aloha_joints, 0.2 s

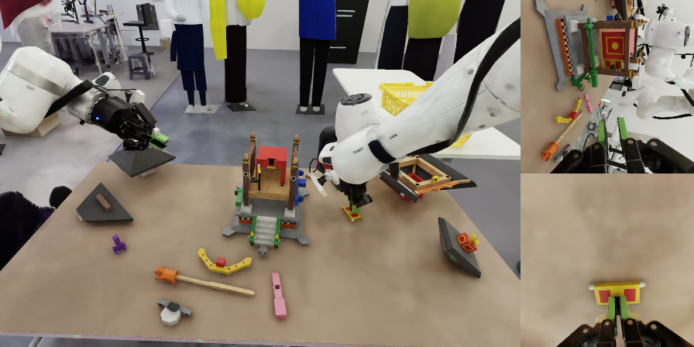R joints 27 13 -8 -124 -16 136 -74, 535 -253 24, 7 -22 -97, 95 32 0, 7. L joints -20 12 34 -111 -62 79 34, 512 270 233, -21 -90 -39, 5 -40 91, 18. Camera -101 18 577, 82 1 -57, 3 -100 2
[-0.355, 0.202, 0.586, -1.939, -1.078, 1.375, 0.593, 0.20, 0.477, 0.230, -0.135, -2.172, -0.276, 2.379, -1.294, 0.08]

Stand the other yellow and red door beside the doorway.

[-0.425, 0.097, 0.563, -1.974, -1.025, 1.525, 0.489, 0.20, 0.477, 0.202, -0.133, -2.164, -0.272, 2.344, -1.302, 0.00]
